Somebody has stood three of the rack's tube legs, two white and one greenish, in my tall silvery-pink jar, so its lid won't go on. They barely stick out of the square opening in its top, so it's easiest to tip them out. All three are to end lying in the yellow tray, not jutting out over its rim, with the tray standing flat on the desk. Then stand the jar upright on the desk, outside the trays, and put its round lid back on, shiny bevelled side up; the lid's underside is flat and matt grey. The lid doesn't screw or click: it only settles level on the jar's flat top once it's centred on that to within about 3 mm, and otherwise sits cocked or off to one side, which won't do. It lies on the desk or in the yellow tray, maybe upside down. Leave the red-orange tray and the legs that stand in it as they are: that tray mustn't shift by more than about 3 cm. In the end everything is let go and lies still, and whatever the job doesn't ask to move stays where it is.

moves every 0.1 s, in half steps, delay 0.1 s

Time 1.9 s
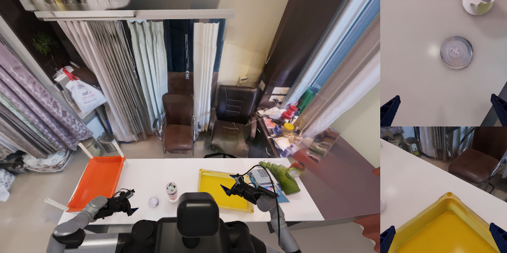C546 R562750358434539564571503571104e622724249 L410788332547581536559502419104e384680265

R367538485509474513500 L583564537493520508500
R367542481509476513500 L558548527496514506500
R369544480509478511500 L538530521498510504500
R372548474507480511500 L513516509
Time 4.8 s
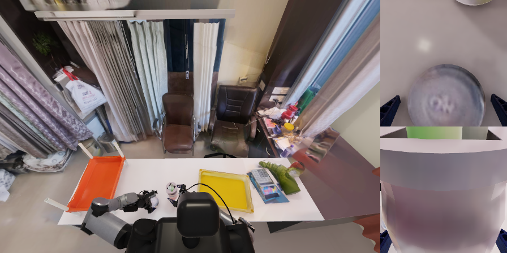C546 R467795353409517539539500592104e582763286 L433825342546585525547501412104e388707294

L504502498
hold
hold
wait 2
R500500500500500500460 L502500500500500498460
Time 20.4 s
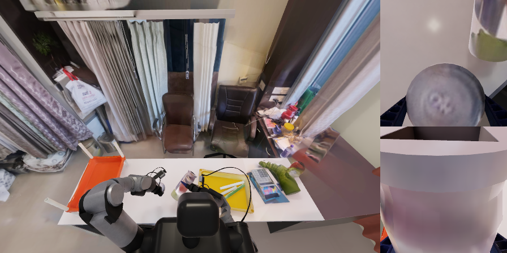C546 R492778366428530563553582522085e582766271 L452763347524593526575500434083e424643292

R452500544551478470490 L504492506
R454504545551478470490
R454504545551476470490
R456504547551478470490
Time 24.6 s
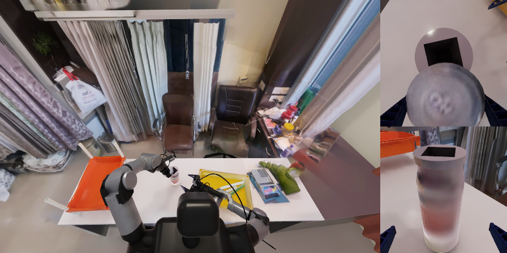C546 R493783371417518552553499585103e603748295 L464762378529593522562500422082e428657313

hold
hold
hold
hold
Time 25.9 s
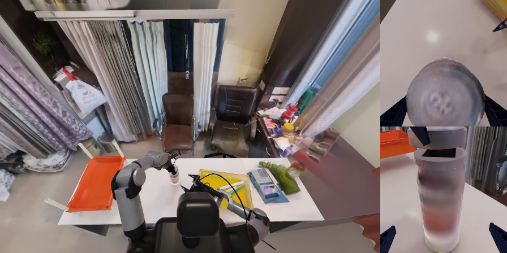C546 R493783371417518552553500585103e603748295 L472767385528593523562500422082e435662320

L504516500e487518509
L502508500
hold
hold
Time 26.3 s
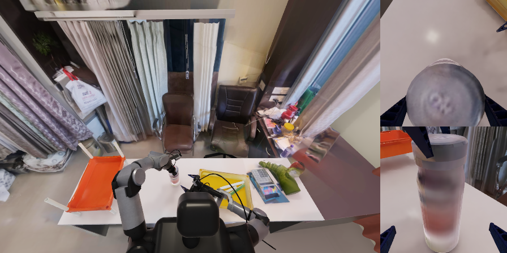C546 R493783371417518552553500585103e603748295 L473770385528593522562500422082e434665321

hold
L500500500500500500522
L500500500500500500522
L500500500500500500518
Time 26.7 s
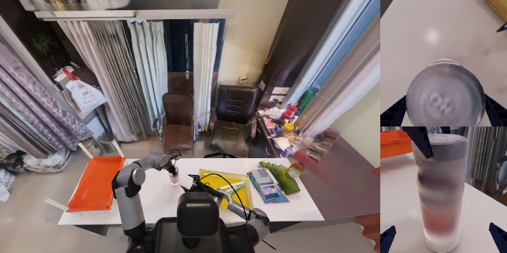C546 R493783371417518552553500585103e603748295 L473770385528593522562500422092e434665321

hold
hold
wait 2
L494476496
L487452491
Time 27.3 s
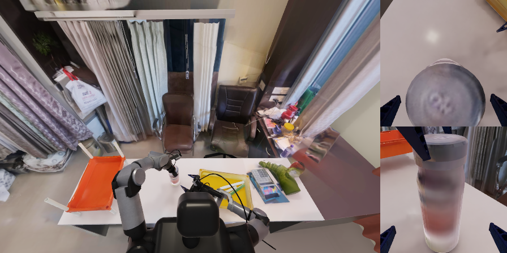C546 R493783371417518552553500585103e603748295 L473769385528593522562500422102e433664320

L481430486
L479420480
L485432487
L489450489
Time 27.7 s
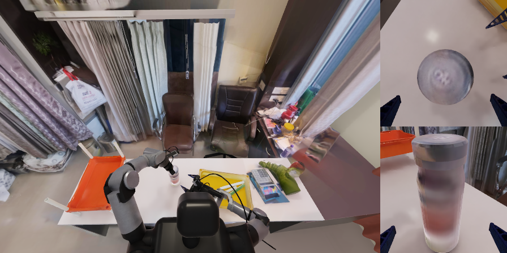C546 R493783371417518552553500585103e603748295 L469755383529593522562500422102e430658315

L492476493
L498494498e490502497
Le492506501
hold
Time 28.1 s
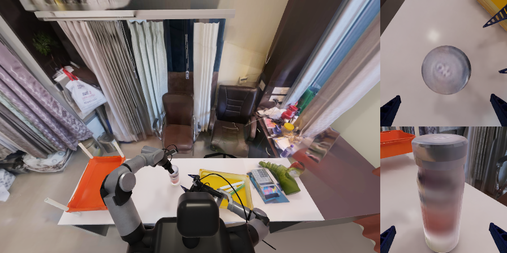C546 R493783371417518552553500585103e603748295 L468751382528593523562500422102e428656312

hold
hold
hold
hold
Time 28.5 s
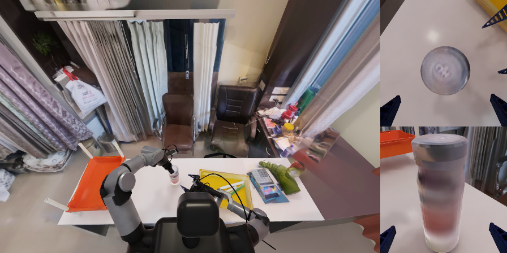C546 R493783371417518552553500585103e603748295 L468751382529593523562500422102e427656312

hold
hold
hold
hold
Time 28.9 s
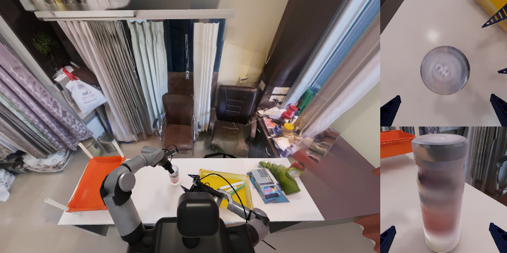C546 R493783371417518552553500585103e603748295 L468751382528593522562500422102e427656312

hold
hold
hold
hold
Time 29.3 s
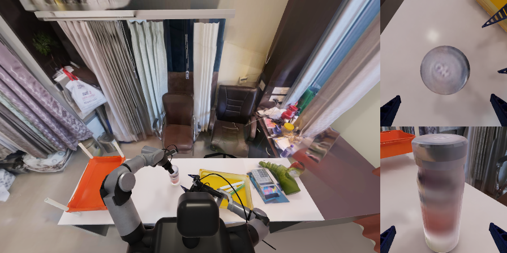C546 R493783371417518552553500585103e603748295 L468751382528593522562500422102e427656312

done
